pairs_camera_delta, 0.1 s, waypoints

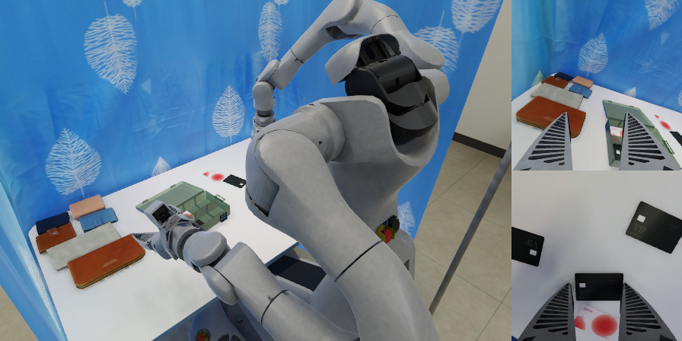R 36 -19 1335, 2 76 65, -98 -10 15, 86. L -265 133 864, -59 -7 81, 65 -64 42, 94. Camera 756, 0 -83 -56

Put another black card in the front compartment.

R: position x=-2 y=-2 z=-2 rotation rx=+0.2 ry=+0.3 rz=+0.7 grip=+1 | L: position x=+0 y=+0 z=+0 rotation rx=+0.2 ry=+0.1 rz=-0.1 grip=+2
